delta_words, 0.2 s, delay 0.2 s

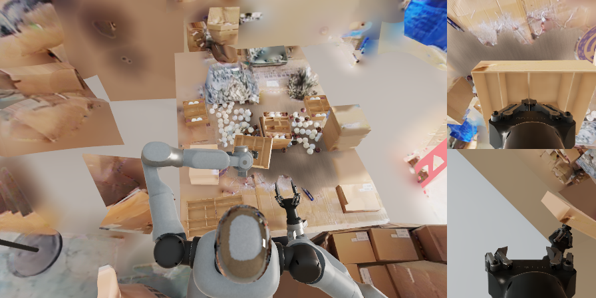R 289 1063 444, -24 -44 86, -72 68 14, 79. L 164 1137 650, 31 77 56, -95 20 24, 2. Camera 1422, 0 86 51, 100 0 0

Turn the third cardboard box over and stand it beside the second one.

R right 0 open 1 L right 59 down 67 near 51 tipaway 4 cw 22 tipleft 5 close 2
